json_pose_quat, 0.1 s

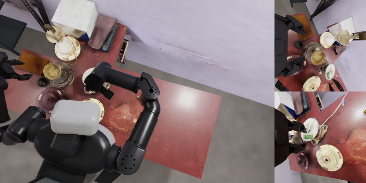R 313 156 178, 10 35 -93, -96 26 0, 40. L 269 546 229, 48 -28 -83, -50 -87 1, 92. Camera 135 -220 1307, 20 7 -98, 33 -95 0
{"right": {"position": [0.313, 0.156, 0.178], "rotation": [0.148, -0.597, 0.781, 0.110], "gripper": 0.040}, "left": {"position": [0.269, 0.546, 0.229], "rotation": [0.078, 0.924, -0.246, 0.282], "gripper": 0.092}}

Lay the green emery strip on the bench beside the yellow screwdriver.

{"right": {"position": [0.312, 0.154, 0.177], "rotation": [0.147, -0.597, 0.781, 0.109], "gripper": 0.041}}
